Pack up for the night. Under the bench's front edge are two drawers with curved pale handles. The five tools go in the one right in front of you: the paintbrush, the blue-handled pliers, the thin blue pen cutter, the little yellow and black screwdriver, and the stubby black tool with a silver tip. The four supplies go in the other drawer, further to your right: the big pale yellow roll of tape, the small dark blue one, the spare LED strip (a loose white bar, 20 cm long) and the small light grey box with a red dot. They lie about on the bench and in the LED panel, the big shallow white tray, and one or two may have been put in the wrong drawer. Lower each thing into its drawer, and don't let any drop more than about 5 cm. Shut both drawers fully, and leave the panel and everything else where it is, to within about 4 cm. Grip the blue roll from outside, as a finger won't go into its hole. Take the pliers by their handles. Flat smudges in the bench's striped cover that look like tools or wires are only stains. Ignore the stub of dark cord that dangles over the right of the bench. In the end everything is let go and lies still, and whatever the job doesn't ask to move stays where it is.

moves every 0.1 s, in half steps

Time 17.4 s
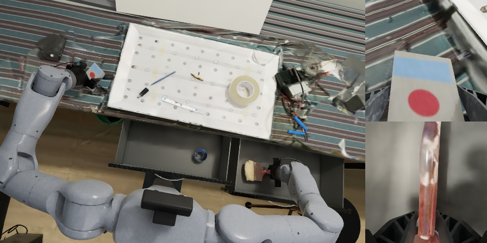C578 R637799239499600500500500400017e614669203 L419745349535581547581499441070e384678244

R509488505 L488464490
R505496503 L495482493
R505496503 L497496496
R505496503
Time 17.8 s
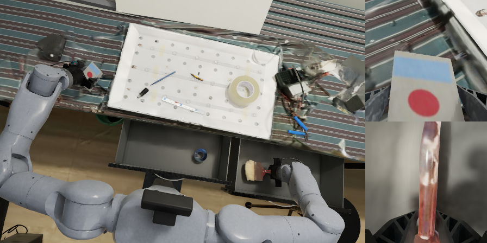C578 R638798240499600500500500400017e615669202 L418741348534582547581500441070e383675243

R507496503
R504498497
hold
hold
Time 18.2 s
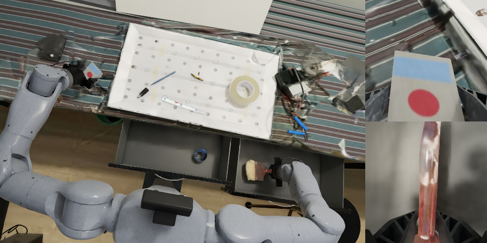C578 R638798240500600500500500400017e615669202 L418742348534582547581500441070e383674243

hold
hold
R496480501494492503490
R494460503489484506490
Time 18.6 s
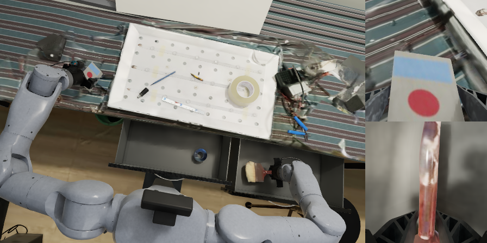C578 R638796238498600495505495400017e615667201 L418742348534582547581500441070e383674243

R493424517485478507490
R487398522481472509490
R476380536483476509490
R466372540485482505490
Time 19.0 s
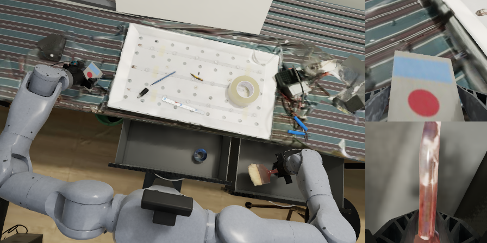C578 R634778240495598480521481404017e615662199 L418742348534582547581500441070e383674243

R446376554490492504490
R437386561492500501490
R418406566495504495490
R403424573498506490490
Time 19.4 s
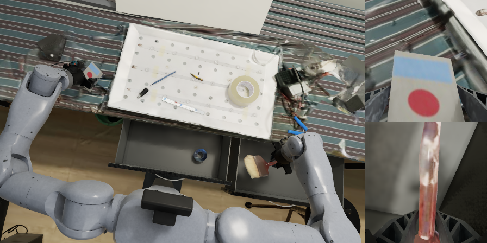C578 R622755249496595471521472406017e616659198 L418742348534582547581500441070e383674243

R381450566504506489490
R373470564510506486490
R363492545520500485490 L517488507499500494490
R358504538532496485490 L533478513496502490490
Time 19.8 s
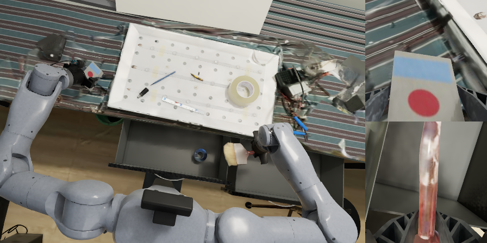C578 R597748261506597478511478403017e616661204 L419741348535582546581499441070e383675243

R357518518533492489490 L564466520497502484490e514514526
R358528511531486493490 L589460526499502480490e517518532
R357538505526480500490 L615462520503502479490
R355544504521476505490 L632464515505500479490
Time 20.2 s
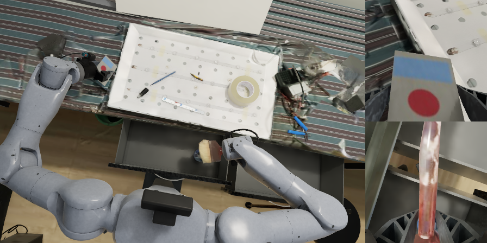C578 R567754266514599506518503402017e614668213 L439733352546576546580487441070e387681248

R358552501513476508490 L641474497507500481490
R358560501510476511490 L644478488509496480490
R367570502504482512490 L644492474508494485490e527546504
R372576501496486513490 L643496468506494487490e532542507
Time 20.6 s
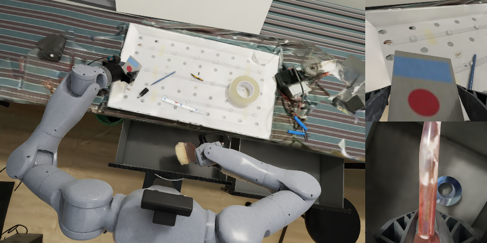C578 R541767268506599514530511405017e605682228 L466729350551568553581482445070e394692250

R375580504494492513490 L640504463505496493490
R375584502492498511490 L644502464505494493490
R376584500487502510490 L647510459501492494490
R375582504487506508490 L648510461499492496490e579546534
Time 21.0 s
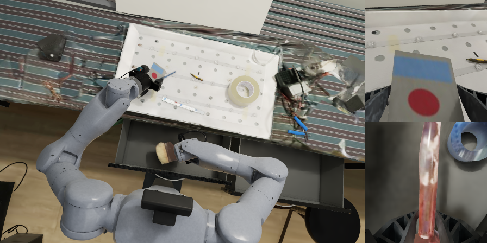C578 R520782269500600508530508405017e591697238 L489731345548565559585482450070e406705252

R385576505488512504490 L650510461498494500490e584530545
R395570501488514502490e391572506 L643508468499494506490
R423568499492512501490e411560488 L648508465497494505490
R446568493494510501490 L648510465495494507490e630516541
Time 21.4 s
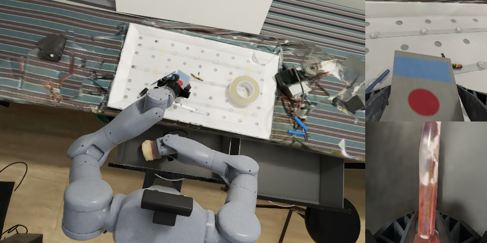C578 R501799271500600502520502402017e570711240 L520735338540569561590485459070e431712260

R474560492496506499490 L647506468492494511490e637496546
R485548494 L641504471491494518490
R493526497498500500518 L621498472491494518490
R495506497498500502518e493512483 L601498473489496518490
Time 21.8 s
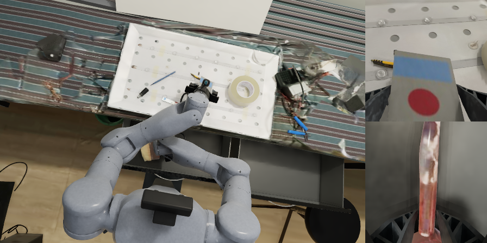C578 R499807270500600500519500402026e564715238 L544737333526577558594494465070e458710266

R496500501500500502514e497510482 L571508486490496516490e585460522
R497502494 L550516496492498513490e558460523
L522528511497500509490
L516534510
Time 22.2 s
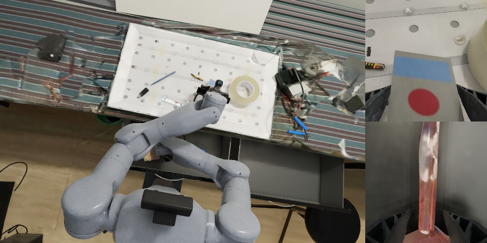C578 R499807270500600500519500402034e564716236 L553741332520582554594499467070e469705269

L505528507
Re496508487 L503516506
Re493510483 L505504503500500502514
R495502493 L502500502500500502509
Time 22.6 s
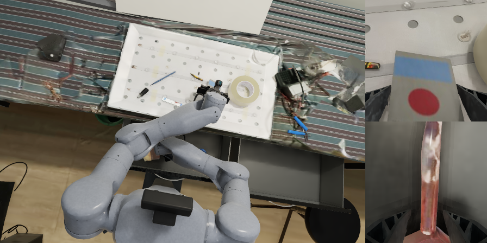C578 R499807270500600500519500402034e564717235 L553745333519582554594499467071e470704269

L502500500500500500507e498492511
Le496492511
L499496504
hold
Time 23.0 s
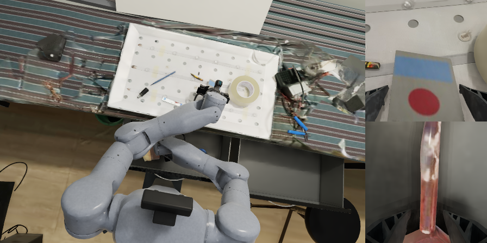C578 R498807270500600500519500402034e564717234 L553745333519582554595500467078e469703270

hold
hold
hold
hold
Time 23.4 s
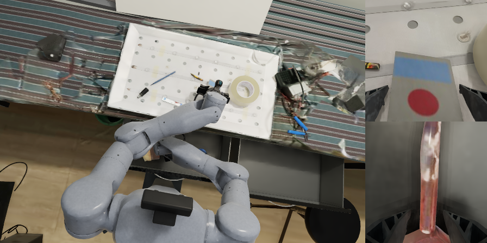C578 R498807270500600500519500402034e563717234 L554744333519582554594499467078e469703270

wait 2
L496484488
L492466477
R500478500 L485458472500504498500
R500458500 L477458473
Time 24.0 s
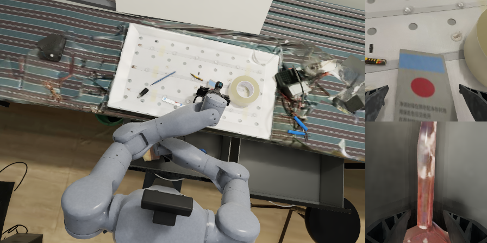C578 R498804269500600499519499402034e565716234 L551737329520582554594499466078e466704270

R507446505500494500500e523488506 L455472487497508496466
R515444504500488500500e528484510 L442482495495516495466e413494528
R532446499498476500540 L402492506496514499480e380484536
R554448497496464501540 L374486513499514504500
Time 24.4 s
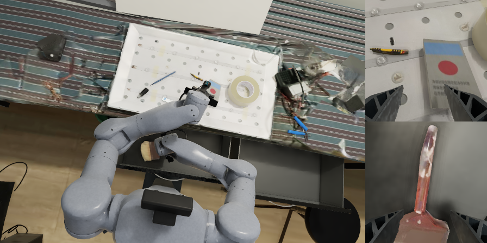C578 R502793268499600497533497406058e572712236 L537734327528584547589495456045e449704274

R594454493498454498531 L361496507497516509500
R621458486499446496512 L357502503496514511500
R642476478505446491500e611418484 L354506500496514511500e355446496
R648492478513446490500e609412470 L352506502495514509500e352430486
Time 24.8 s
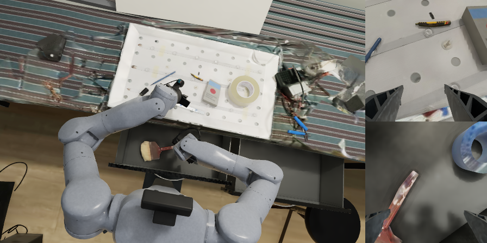C578 R524787264502600499568498426078e591700234 L510734326529587540583498444045e421697272

R636502476518450487500 L345504507498514511500
R619508474520456487500 L350504502497516509500
R577508475515468491500 L364504498495516507500e382380461
R552506481511480492500 L369500503497514509500
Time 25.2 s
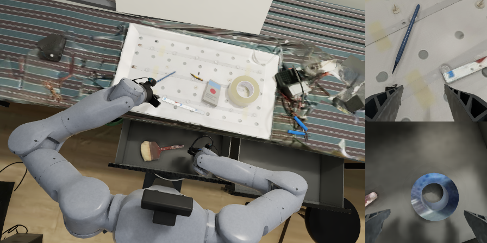C578 R544788260508599514586500449078e603689226 L483735325531589533574499433045e397679265

R521502492506490497500 L402494506499510508500
R507502495 L431494501497508507500
L468496501
L485498505
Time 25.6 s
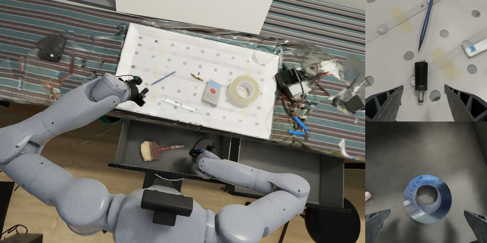C578 R545788259508598515588500452078e604688224 L472734325530591530571500430045e390669260

hold
hold
R505516503 L498518511500502500500
R505534505 L499534518500504500500
R504532499 L507550515
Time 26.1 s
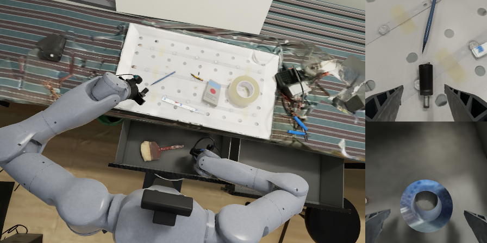C578 R546792261508598516587500451078e604689225 L471738328530590530570501428045e391670261

R500522498 L516556514
R498518500 L515548508e518500525
R498518500 L513536506e514490522
R500518498 L503514508500502502460
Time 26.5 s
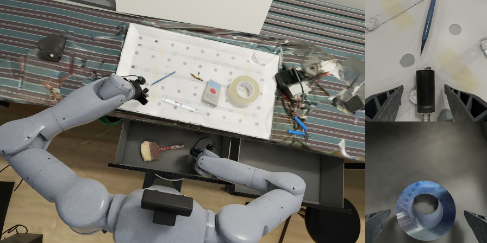C578 R547795261508598516587500451078e603690225 L474746330531590530570500429045e393670265

R500518498 L502504502500502502460
R501538504 L500500502500500500471
R501558508 L502500500500500500482
R500540502498500500460 L502500500500500500482e501482508
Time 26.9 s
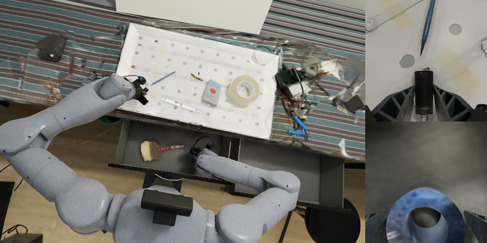C578 R547803262508598516587500451072e600693226 L474746330531591529569500428019e394670265

R497514494498500500460 L500500500500500500482e501478508
R495502497500500500460 L494482499
R495500497500500500460 L493464495
R495500497500500500460 L493456497
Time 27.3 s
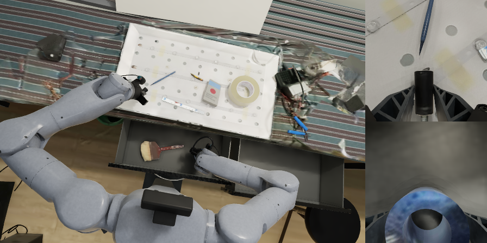C578 R547804262509598515587500451066e600694227 L474743329530591529569500428019e393667265

R497500496 L493458497
R495482497 L498474500
R497466494 L500490502e499474504
R500458500 Le501472506
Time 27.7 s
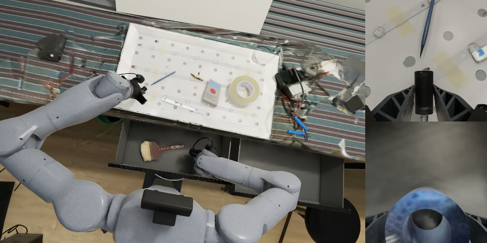C578 R546800261508599515588500452066e601693226 L473738328530591529569500428019e392664265

R503456504
R501472506
R503490506
R505498503
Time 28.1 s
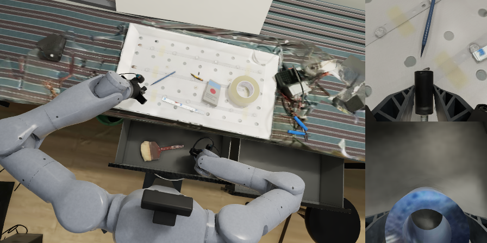C578 R546796261508599515588500452066e602691226 L473738328530591529569500428019e392662265

R503498504
R503498504
R503498504
R503498504
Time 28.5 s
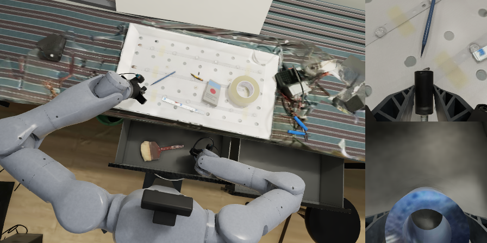C578 R547796261508598515587500451066e603690225 L473738328530591529569500428019e392662265

hold
hold
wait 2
R504478499503504504490 L507490483501504496490
R510458498505510507490 L517478467501506492490
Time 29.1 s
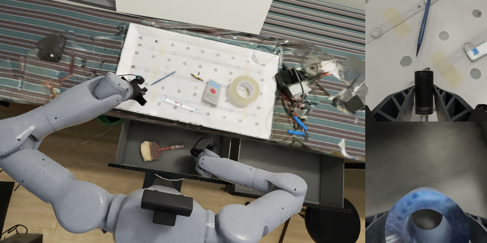C578 R547794261507598516587501450066e603690225 L474737327532590529569499427019e391662264

R523428502510520511490 L528474435499510492490
R531406505512528512490 L538470413498514490490
R543386517508534509490 L546484387495516493490
R553378526503538506490 L546498375491518497490
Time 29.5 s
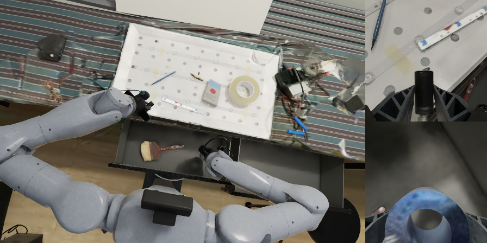C578 R553773262503598519573511432066e612676213 L482732306540589523560493421019e388661259

R567380540499538508490 L547530377492520499490
R579390538496536511490 L541554390492518501490
R606410525502530510490 L541588404496514503490
R619428507504522510490 L542610420503510504490
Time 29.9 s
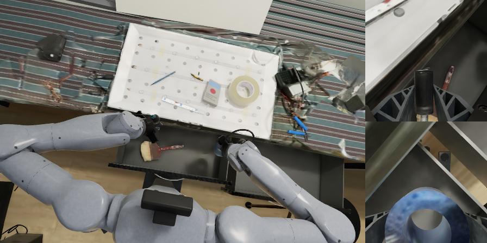C578 R565755267498599517556515419066e615663202 L490742289542589518553492415019e389665261

R639460481505516505490 L540630435507506505490
R650484475510510500490 L539638453511502504490
R649516459505506495490 L536642470513500504490
R645538456502502489490 L536642482515500504490
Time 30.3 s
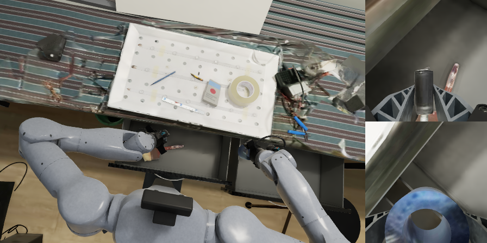C578 R596751263497597523552521417066e612650182 L499772282540587529552504415019e402682269

R632556454500498488490 L534640498513500504490
R626564455500498488490 L534636509511502504490
R620572454498496488490 L527612516509502503490
R618574456496492488490 L520592511505500503490
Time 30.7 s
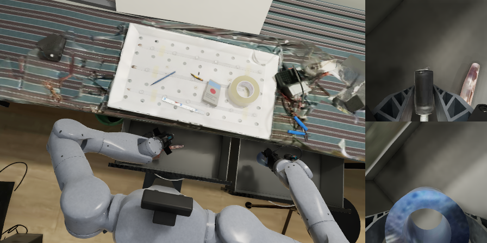C578 R619762256504597525556518419066e612648181 L505794285539585535552511415019e415695271

R613578459494490489490 L514568510
R613580461492490487490 L513554504
R609582462488486490490 L506528501500502500518e513518490
R610582464489484492490 L502510498500502500518e500510490
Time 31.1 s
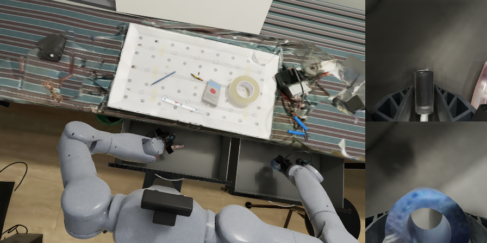C578 R646779249511597522566509425066e614657190 L507805286539585536551512415028e421701270

R602578465487480492490 L500502498498498500513
R591576465483476495490
R563574477488480498490
R542574485489486498490
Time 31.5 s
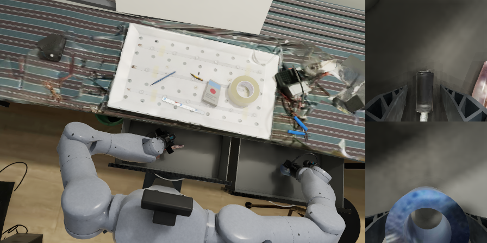C578 R662791244511598516575502434066e615669202 L507805286539585535552512415035e421701269

R515568493492492499490
R502558498
R495534497498498502514
R497514494498498500514
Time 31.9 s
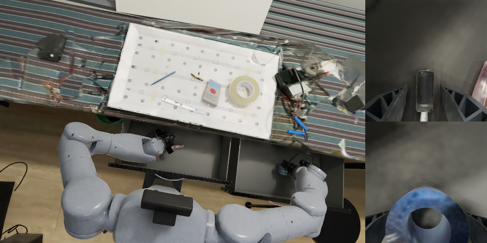C578 R664801244511598514578501437072e611680210 L507805286538585535552512415035e421701269

R501504494498500498511
R499502496
R497502496
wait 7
R498480498 L493482493
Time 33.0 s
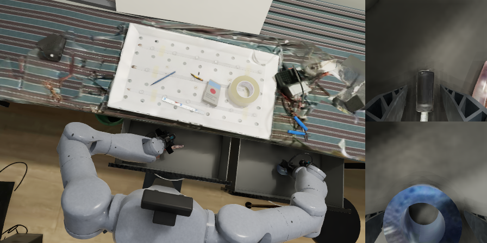C578 R664801243511599513578499437078e612678209 L507805286538585535552512415035e420700269

R495460495 L486464486
R495424497 L476434480496502501500
R491400495502500502500 L468410477494502501500
R480382511506496501500 L469384483490502500490
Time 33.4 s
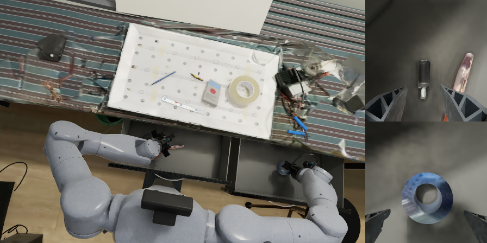C578 R661790241510599512578500438078e615667201 L502794281537587532551510414035e412695269

R467374524508494501500 L471370486486502500490
R452374540511494502477 L478358500486502498495
R447374547509492503477 L481356507488502498500e442432483
R441380558509492503487 L484358525490502500500e453436483
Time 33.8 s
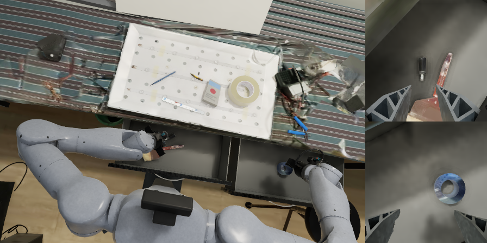C578 R651766247508598516581503442057e614652186 L496767278536591520549500413026e399680267

R440384567508494501500 L487360533492500499500
R438396579508492501500 L489368559
R436404592508492501500 L488376577504496497500
R434420602506494499500 L489406595507492495500
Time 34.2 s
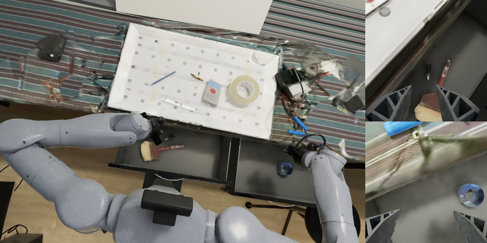C578 R638743263507598520583505445055e612650182 L493739289536592516550495414026e394668266

R431432613506494497500 L492434609513492492500
R425446620504492499500 L490466621511494494500
R421456623504492499500 L490484635509496494500e516478522
R417466625504492497500 L491498641508496497500e526480534
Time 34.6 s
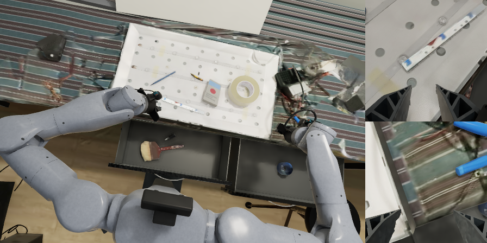C578 R624733285508598520585504447055e615656195 L491733314540589523553498415026e395664268

R416470627506494497500 L489506642506498499500
R412474628504494497500 L496512622504500497500
R411476626504492497500 L498516610504500497500
R418480617504492497500 L503516577504502497500
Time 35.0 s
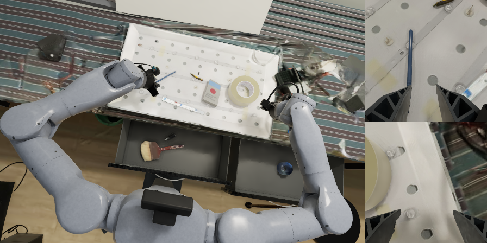C578 R608729309511597521586501449055e614663216 L490735339542587526552500415026e402663276

R426484601502494498500 L503514552
R444488576502496498500 L502508524e514482514
R458492556502496498500e481484556 L501502508e508478509
R480494528e492480528
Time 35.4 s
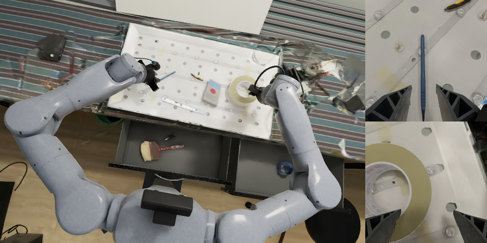C578 R598728321512597522587500451055e610664230 L490737343542587526552500415026e405661278

R494488513
R501494506
hold
R499498504
R498498502
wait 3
R502514510 L509514507500498498500
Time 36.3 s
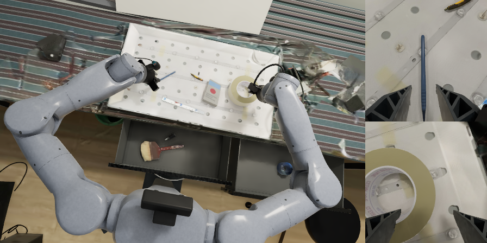C578 R598727323512597523587500451055e609664232 L491737344543587526552500415026e406661279

R503532518 L516528514500496498500
R505560515 L520540511
R506576513 L520542509
R505568507 L515536506
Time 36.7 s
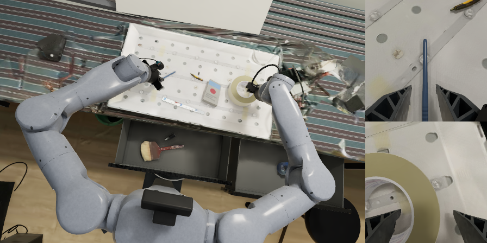C578 R600738327513596523587500451055e608667235 L494743347543586527553500415026e410664282

R501552506e492506513 L511530504
R498528502e495496509 L507520503
R502506502 L502516500e509494507
L500508500e507490505
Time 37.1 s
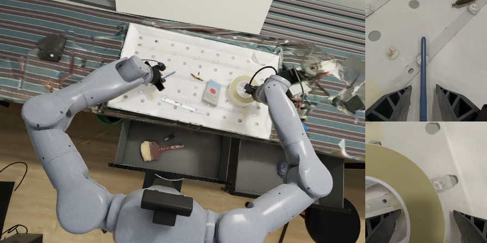C578 R600743327512597522587500451055e607667237 L496747347543586526553499415026e412665283

hold
hold
hold
hold
R500500500500500500460 L500506498
